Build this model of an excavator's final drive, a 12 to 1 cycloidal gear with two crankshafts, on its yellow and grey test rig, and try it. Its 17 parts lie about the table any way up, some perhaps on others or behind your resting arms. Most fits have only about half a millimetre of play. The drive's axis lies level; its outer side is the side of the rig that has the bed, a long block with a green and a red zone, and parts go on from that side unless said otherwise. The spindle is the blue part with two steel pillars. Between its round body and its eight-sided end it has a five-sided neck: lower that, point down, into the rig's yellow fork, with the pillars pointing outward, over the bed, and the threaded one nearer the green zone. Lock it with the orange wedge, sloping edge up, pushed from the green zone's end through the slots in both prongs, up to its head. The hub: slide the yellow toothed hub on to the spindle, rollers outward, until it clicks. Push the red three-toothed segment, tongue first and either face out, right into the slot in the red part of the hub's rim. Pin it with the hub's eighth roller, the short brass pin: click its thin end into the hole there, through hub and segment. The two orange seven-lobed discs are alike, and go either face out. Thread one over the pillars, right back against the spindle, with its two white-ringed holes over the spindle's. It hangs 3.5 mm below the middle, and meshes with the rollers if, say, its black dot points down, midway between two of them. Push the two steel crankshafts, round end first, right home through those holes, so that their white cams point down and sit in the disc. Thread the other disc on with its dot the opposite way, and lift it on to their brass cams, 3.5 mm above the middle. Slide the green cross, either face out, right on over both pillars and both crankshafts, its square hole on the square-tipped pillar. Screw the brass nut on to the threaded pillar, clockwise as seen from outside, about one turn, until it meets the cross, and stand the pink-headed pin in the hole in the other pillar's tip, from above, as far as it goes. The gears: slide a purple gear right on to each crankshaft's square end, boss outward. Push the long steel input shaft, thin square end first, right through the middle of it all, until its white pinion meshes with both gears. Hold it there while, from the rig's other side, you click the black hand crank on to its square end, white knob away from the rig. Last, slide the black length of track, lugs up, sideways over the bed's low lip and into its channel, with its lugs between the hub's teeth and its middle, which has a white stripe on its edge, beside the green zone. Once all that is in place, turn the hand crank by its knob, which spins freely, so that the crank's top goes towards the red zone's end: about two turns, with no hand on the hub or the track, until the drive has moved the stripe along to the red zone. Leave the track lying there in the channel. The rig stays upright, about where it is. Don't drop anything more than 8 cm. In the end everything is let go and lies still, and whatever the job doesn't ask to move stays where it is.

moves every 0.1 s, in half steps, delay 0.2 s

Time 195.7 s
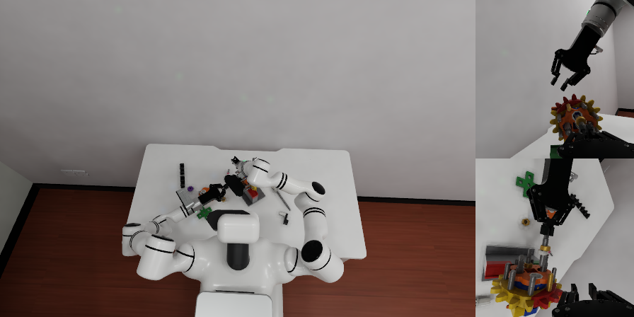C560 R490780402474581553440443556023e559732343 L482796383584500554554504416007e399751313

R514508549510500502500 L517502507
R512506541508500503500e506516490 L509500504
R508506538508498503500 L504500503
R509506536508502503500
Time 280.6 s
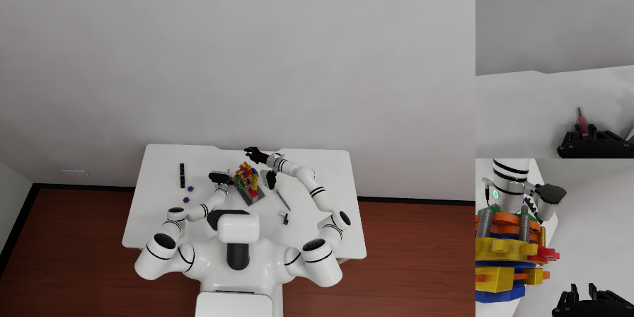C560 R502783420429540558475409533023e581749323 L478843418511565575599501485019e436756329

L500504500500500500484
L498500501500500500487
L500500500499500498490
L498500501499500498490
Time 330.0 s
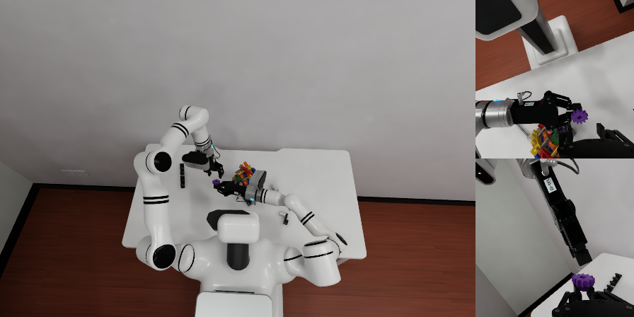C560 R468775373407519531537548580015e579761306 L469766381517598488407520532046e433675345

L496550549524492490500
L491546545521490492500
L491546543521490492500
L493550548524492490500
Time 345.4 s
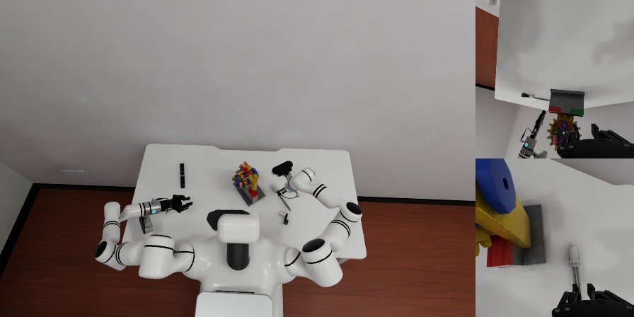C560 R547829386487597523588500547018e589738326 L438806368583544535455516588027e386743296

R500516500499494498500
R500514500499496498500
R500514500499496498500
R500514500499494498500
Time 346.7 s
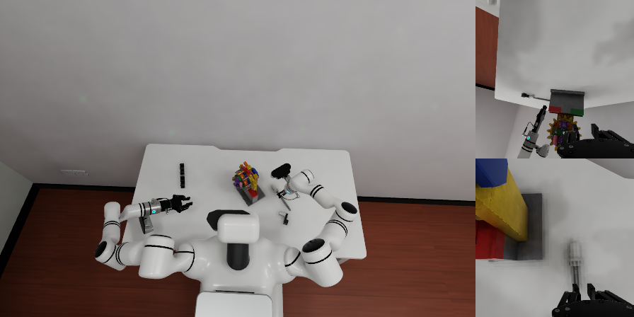C560 R548837387489597521586499552018e585741327 L438806368583544535455516588027e386743296

R496522506
R495520503
R495516503
R497514504
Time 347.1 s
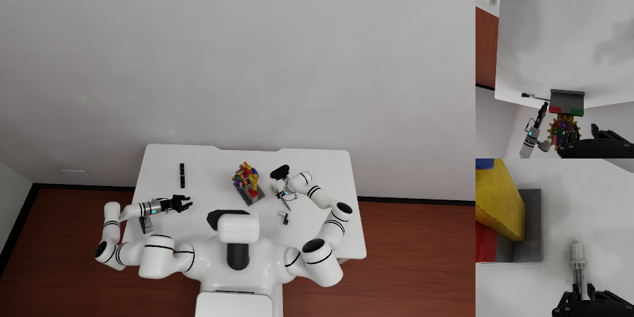C560 R547841388488597521586499552018e583743327 L438806368583544535455516588027e386743296

R499510503
R496510502
R496512502
R496508500
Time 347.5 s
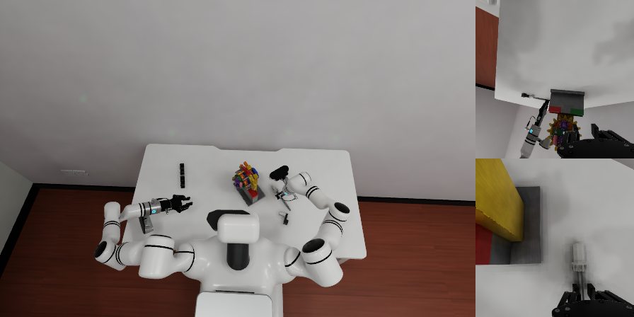C560 R547843389489597521586499552018e581744328 L438806368583544535455516588027e386743296

R496504500500500500492
R496504502500500500492
R498504501500500500485
R498500501500500500489
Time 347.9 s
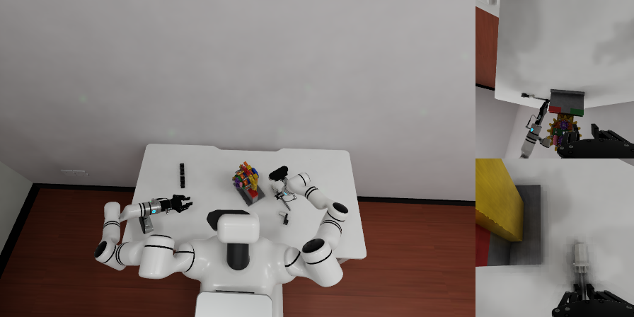C560 R547845389489597521586499552011e580744328 L438806368583544535455516588027e386743296

R498500501500500500491
R498500501500500500491
R499500498500500500491
hold
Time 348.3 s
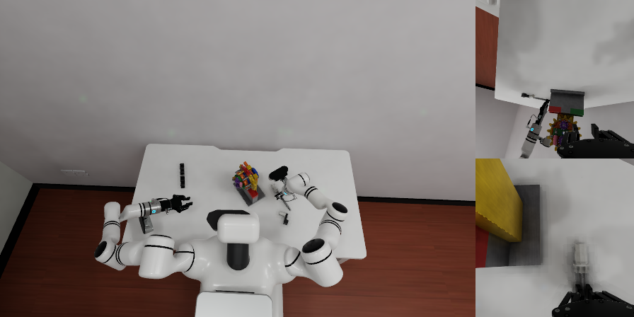C560 R546845389489597521586499552009e580744328 L438806368583544535455516588027e386743296

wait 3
R500490500
R500478500
R503460501
R502446504
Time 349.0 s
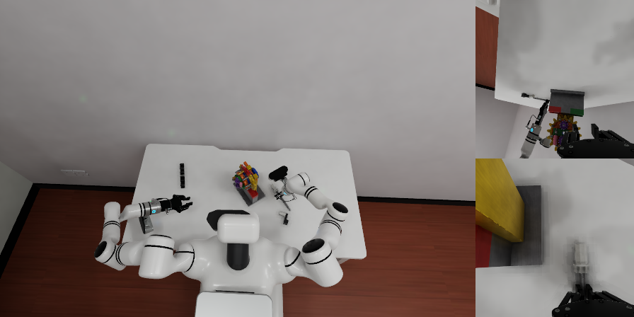C560 R546843388489597521586499552009e581743328 L438806368583544535455516588027e386743296

R503464505
R502486504
hold
hold
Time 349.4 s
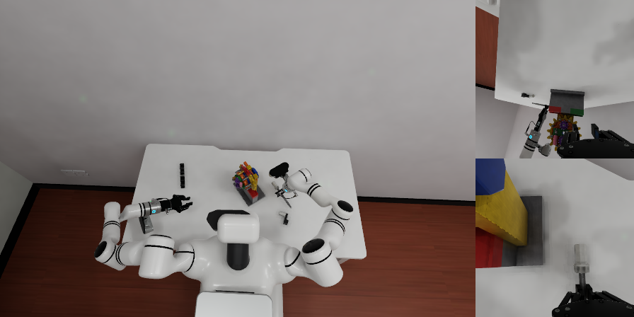C560 R547836389489597521586498552009e584741328 L438806368583544535455516588027e386743296

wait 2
R483492475504488500491
R468486451511474499491
R475492452509476500491
R481490454509478500491
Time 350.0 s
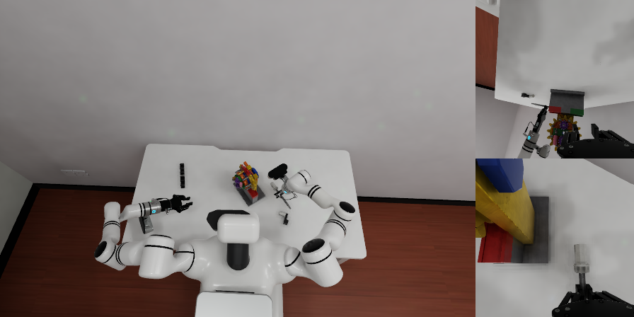C560 R542834384486596524580497560009e586741326 L438806368583544535455516588027e386743296

R472486449511474499491
R474490453509478500491
R475488456509478500491
R469486448511474499491
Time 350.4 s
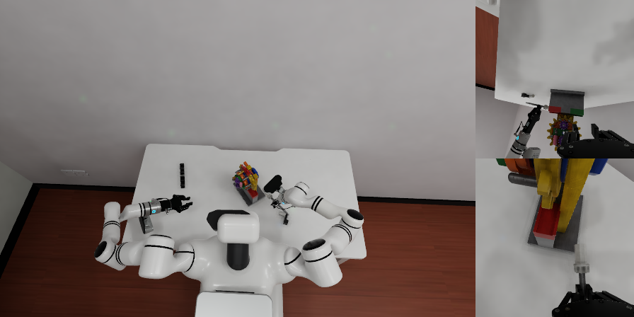C560 R537832374482595527569493572009e592742319 L438806368583544535455516588027e386743296

R473488456509478500491
R472488458508476498491
R465486453513470498491
R469490462509478500491e502516474
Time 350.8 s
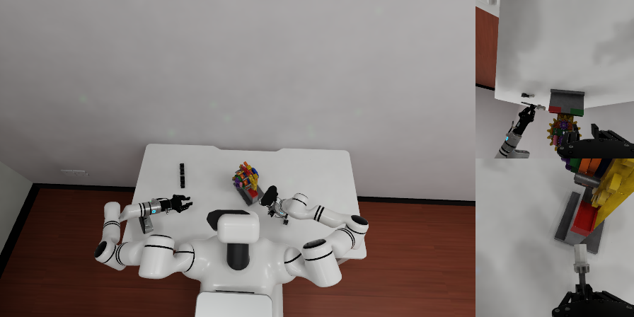C560 R531829364478593530556487582009e595743314 L438806368583544535455516588027e386743296

R465488471509478500491e495520482
R448482468513470500491
R458488474509478500491
R459488490511480499491
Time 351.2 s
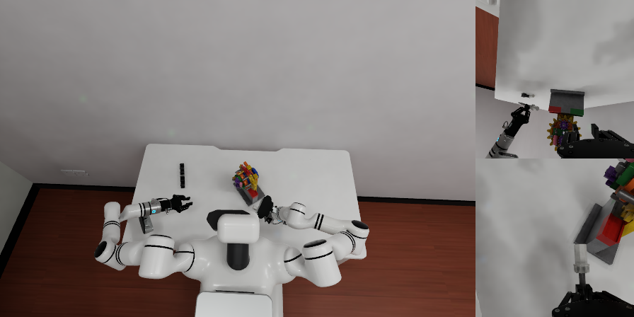C560 R522826356472590532538480590009e594745312 L438806368583544535455516588027e386743296

R441484494514472497491
R447486493511478499491
R450488508511482499491
R441488517513478498491
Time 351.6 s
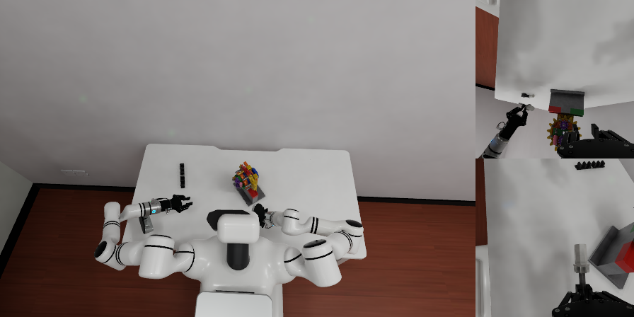C560 R513824354468588534524473593009e590748314 L438806368583544535455516588027e386743296

R437484517513478500491
R439486522513480498491
R437488530513480498491
R430486534513478498491e450508530
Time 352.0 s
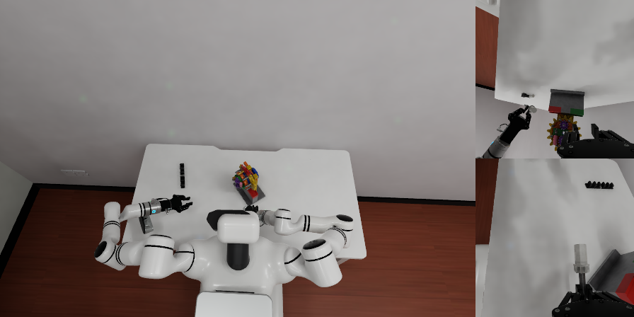C560 R502822358464586536511465593009e584749320 L438806368583544535455516588027e386743296

R450490521509486500491e464508518
R449490519507488501491
R441490530512482496491
R430484534513478498491
